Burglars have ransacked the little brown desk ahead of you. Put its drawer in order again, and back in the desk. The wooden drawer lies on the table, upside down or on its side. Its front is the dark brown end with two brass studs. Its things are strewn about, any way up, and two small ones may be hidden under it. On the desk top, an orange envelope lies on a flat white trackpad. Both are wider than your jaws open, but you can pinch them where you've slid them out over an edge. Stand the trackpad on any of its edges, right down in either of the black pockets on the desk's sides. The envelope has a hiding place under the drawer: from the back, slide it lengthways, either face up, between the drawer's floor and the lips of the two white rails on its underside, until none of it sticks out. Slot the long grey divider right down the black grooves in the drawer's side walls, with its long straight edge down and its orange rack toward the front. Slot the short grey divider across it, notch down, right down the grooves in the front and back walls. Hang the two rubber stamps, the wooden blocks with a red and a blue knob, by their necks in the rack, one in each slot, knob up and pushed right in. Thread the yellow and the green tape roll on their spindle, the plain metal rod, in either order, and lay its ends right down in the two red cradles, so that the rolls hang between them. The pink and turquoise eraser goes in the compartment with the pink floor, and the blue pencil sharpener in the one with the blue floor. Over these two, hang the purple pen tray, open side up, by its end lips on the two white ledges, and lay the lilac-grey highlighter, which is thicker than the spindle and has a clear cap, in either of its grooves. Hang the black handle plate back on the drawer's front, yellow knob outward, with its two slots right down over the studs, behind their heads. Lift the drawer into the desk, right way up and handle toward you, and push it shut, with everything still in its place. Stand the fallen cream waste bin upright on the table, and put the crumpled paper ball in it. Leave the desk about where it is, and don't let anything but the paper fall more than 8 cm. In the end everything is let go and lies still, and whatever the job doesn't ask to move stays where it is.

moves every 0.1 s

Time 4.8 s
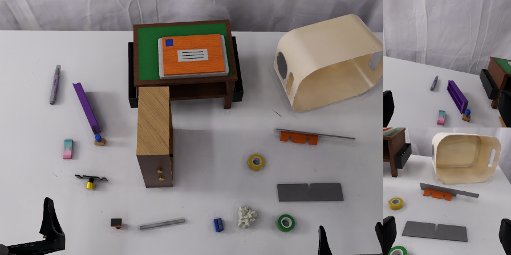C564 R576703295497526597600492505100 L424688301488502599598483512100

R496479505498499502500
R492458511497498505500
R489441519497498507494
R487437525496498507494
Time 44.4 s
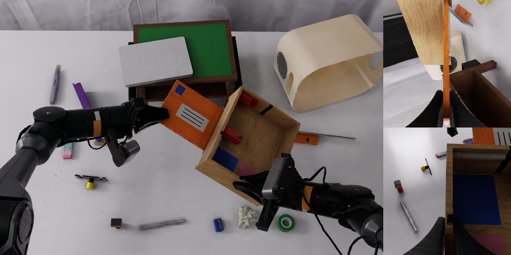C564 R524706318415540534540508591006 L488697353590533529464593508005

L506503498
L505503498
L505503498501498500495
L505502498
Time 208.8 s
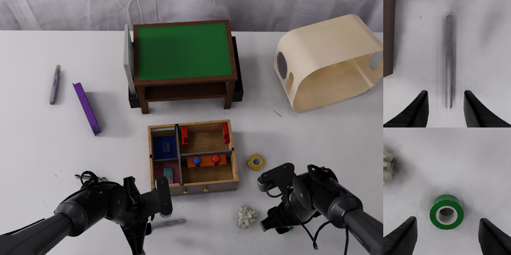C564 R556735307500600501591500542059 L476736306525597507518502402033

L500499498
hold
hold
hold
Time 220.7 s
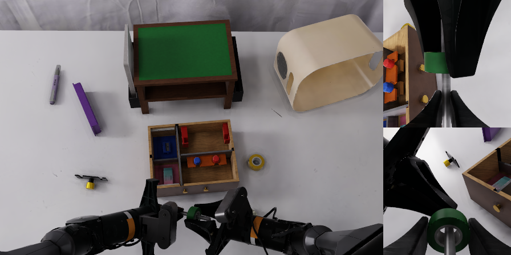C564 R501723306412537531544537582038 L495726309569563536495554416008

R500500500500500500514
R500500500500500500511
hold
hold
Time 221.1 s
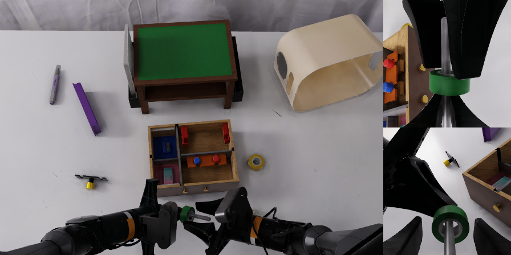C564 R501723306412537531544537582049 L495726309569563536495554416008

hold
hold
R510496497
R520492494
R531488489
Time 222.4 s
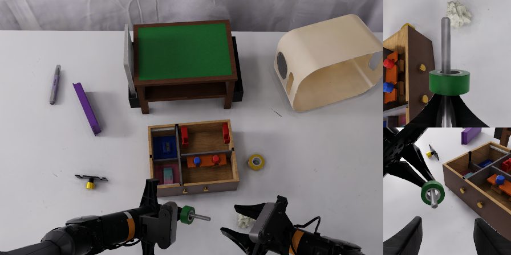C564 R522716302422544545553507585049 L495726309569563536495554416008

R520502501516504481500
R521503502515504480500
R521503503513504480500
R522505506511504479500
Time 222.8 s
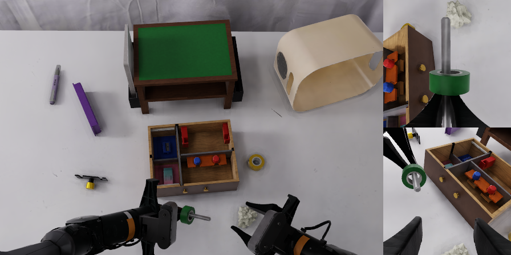C564 R528716303434551556554480582049 L495726309569563536495554416008

R522505507509504478500
R521505511507503476505
R520504514505503476505
R518505517501503476500
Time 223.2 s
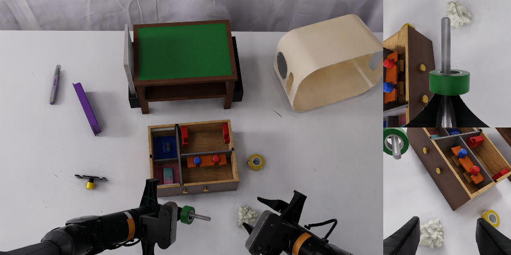C564 R535718307451562561547460578054 L495726309569563536495554416008

R516506518498503476500
R514508520494503476500
R513510521491503477500
R512512522488502478500
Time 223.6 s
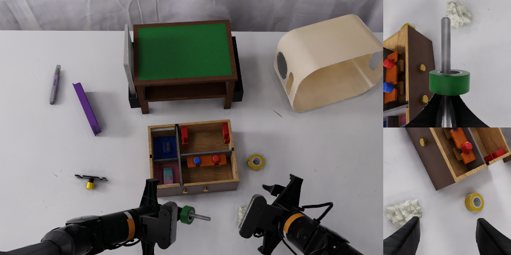C564 R539720314472576558537453580054 L495726309569563536495554416008

R510514523485503479500
R509515525483503481500
R510515527482503482500
R509517529480502485500
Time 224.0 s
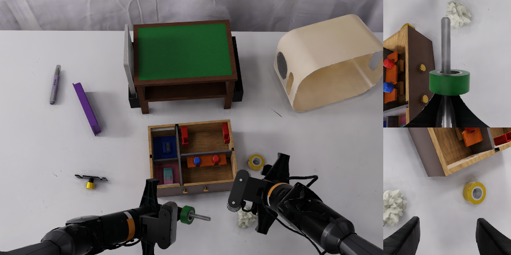C564 R540724323491590543529461587054 L495726309569563536495554416008

R508518531478502487500
R506518532478501491505
R505516529480501494505
R505514523483500496500
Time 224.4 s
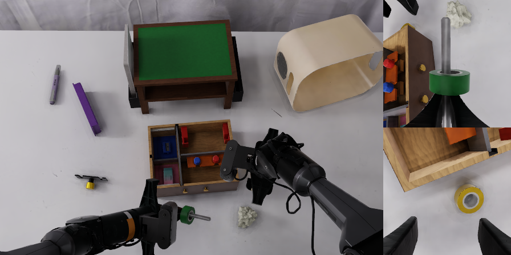C564 R540730334500598521526479594058 L495726309569563536495554416008

R505511518486500498500
R505509515488499499500
R504507512491500500500
R504505510492500501500
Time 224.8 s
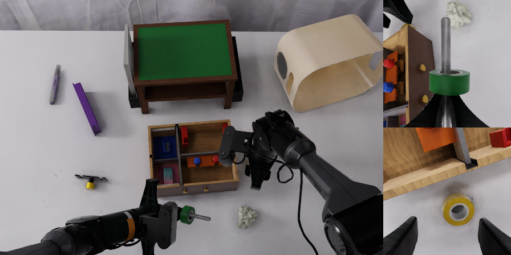C564 R540733340501599511524489596058 L495726309569563536495554416008

R504504507493500501500
R505503507494500501500
R504503506495500500500
R504503506495501500500
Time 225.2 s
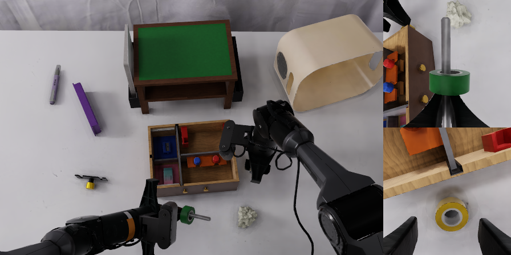C564 R540735343499600504523496597058 L495726309569563536495554416008

R504502506495501500500
R504501503497501500500
R505500501
R504499500
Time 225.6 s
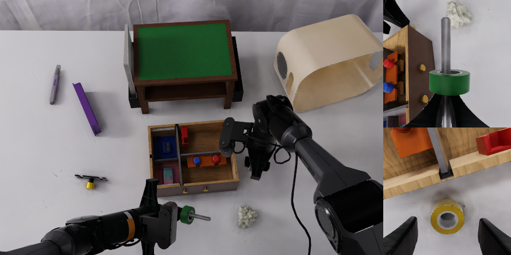C564 R540736344499600502523499597058 L495726309569563536495554416008

R504499500
R504499500
R504499500
R504499500
R502500500
hold
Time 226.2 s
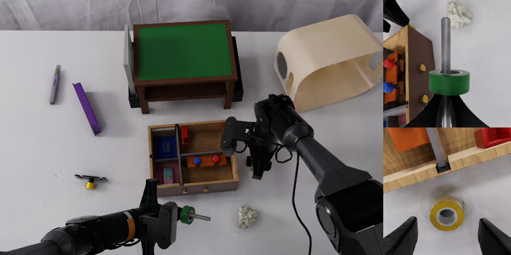C564 R541736344499600501524499597058 L495726309569563536495554416008

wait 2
R500507500
R501512500
R501516500
R501513499
R501512499
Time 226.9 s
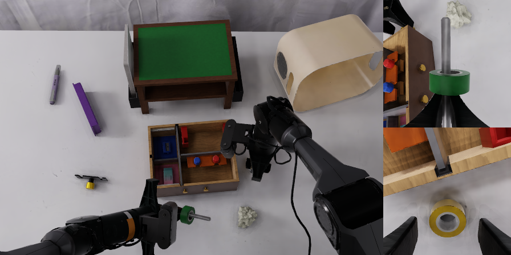C564 R541739344500600500524500597058 L495726309569563536495554416008

R501511499
R501512499
R501513499
R501513498
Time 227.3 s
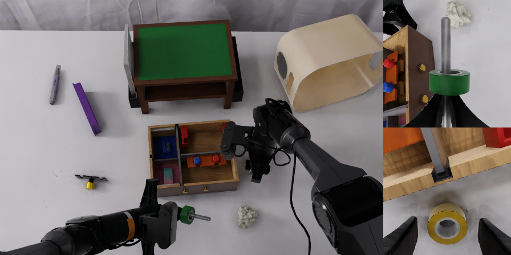C564 R542741344500600500524500597058 L495726309569563536495554416008

R501512498
R501508499
R501505499
R501504499
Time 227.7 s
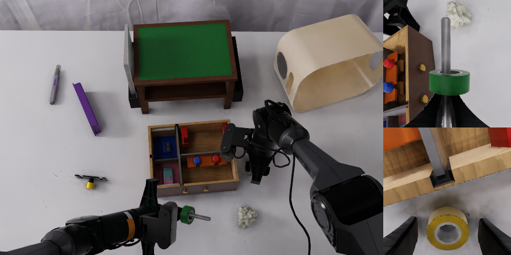C564 R542743344500600500524500597058 L495726309569563536495554416008

R501503499
R501503499
R501503499
R500502499
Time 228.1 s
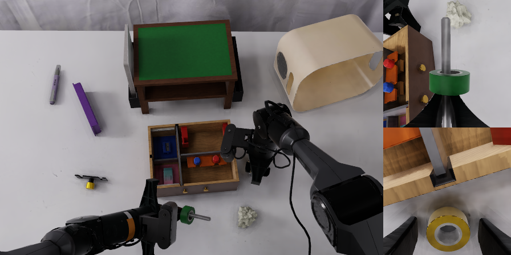C564 R542744344500600500524500597058 L495726309569563536495554416008

hold
R500501499499499500460
R500500499499499500460
R500500500499500500460
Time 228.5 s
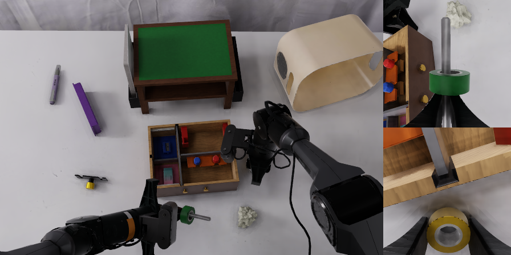C564 R542744344499600500524500597037 L495726309569563536495554416008

R500500500500500500464
R500499501500500500464
R499500501500500500464
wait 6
R500490500
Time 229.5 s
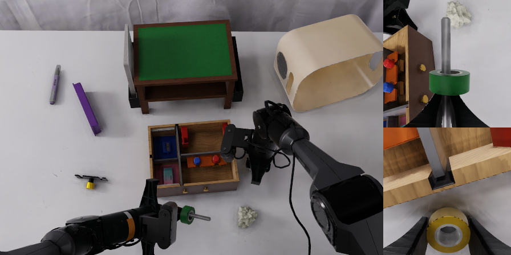C564 R542744344499600500524500597037 L495726309569563536495554416008

R500481500
R500474497501500500490
R500470496503500500490
R499471484510502499490
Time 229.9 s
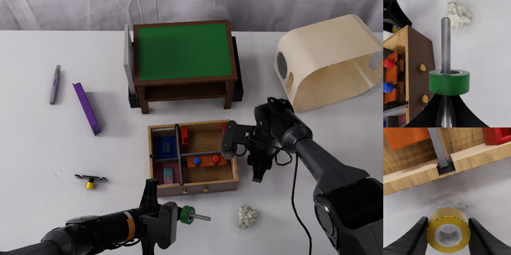C564 R542738343499600501524499597037 L495726309569563536495554416008

R499475471516503497490
R499484474514502497490
R497486475517501500490
R498485471520501503490
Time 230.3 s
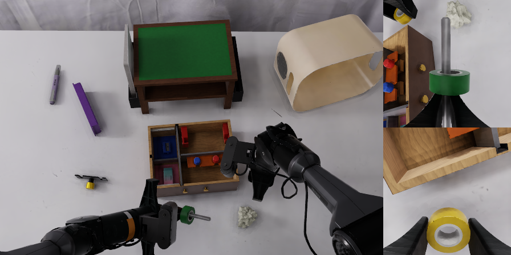C564 R542733334502599513526487596037 L495726309569563536495554416008

R499487477517501503490
R496486477518500507490
R495485474520499510490
R494484471521498514490
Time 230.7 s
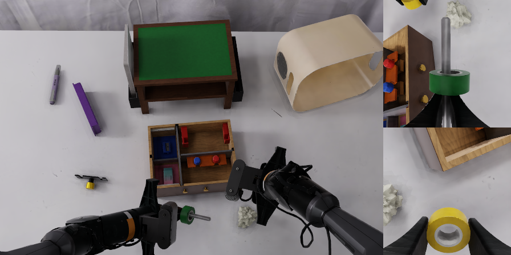C564 R542729323495594535530468590037 L495726309569563536495554416008

R492484471521498516490
R490485474519498519490
R488485475517498521490
R486486477514497523490
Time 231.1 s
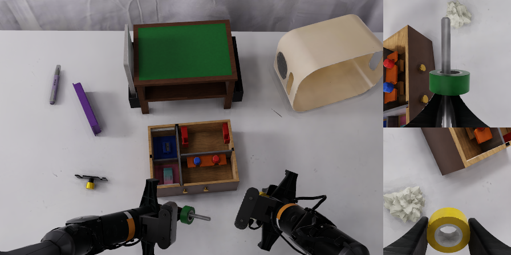C564 R540726314477582552537458583037 L495726309569563536495554416008

R484487478511497524490
R483487481509497525490
R482487482506498526490
R479487484502498527490
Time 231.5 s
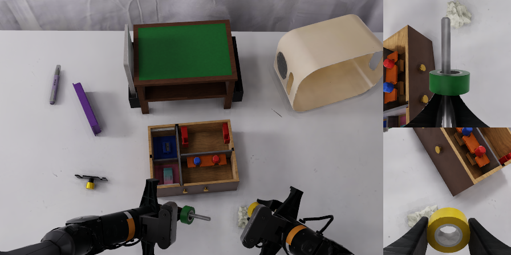C564 R535723308457569558546462580037 L495726309569563536495554416008

R479489485499498527490
R478490486496497526490
R478491487493498526490
R477493489490497524490
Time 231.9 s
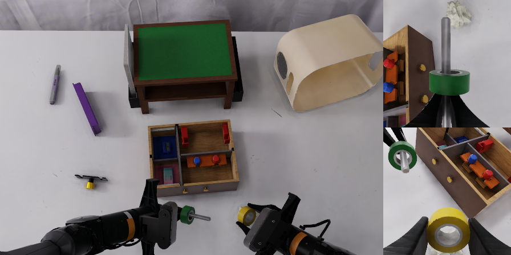C564 R530720305441558556554477581037 L495726309569563536495554416008

R477495489488497523490
R478496490486496522490
R479496491486496521490
R485496493490497515490
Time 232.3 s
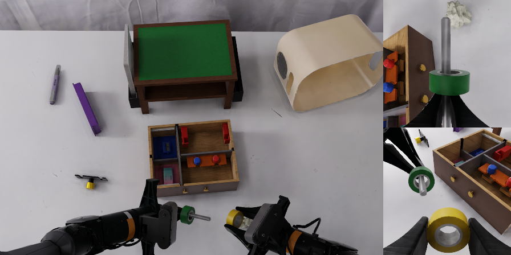C564 R522720303426549546555505583037 L495726309569563536495554416008

R486495494491496513490
R487495496491497513490
R487494496491496513490
R489494497494497509490
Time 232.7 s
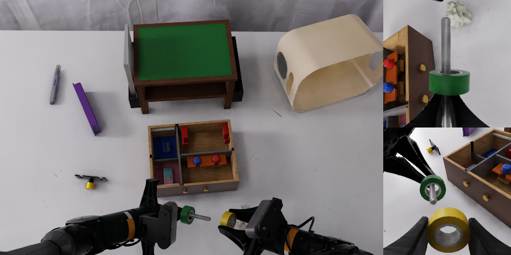C564 R519720302420544540552521583037 L495726309569563536495554416008

R490493498494497509490
R490494497493497509490
R489494497492496511490
R489494497492496510490
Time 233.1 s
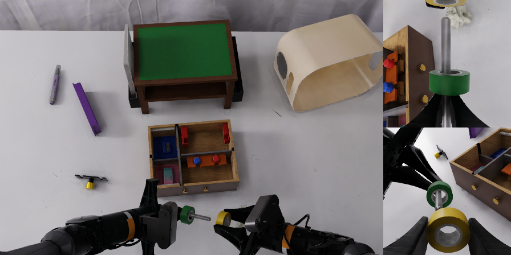C564 R516719302415540535549532581037 L495726309569563536495554416008

R492494497495497507490
R495494497498498505490
R497495497500498503490
R497496498501498502490
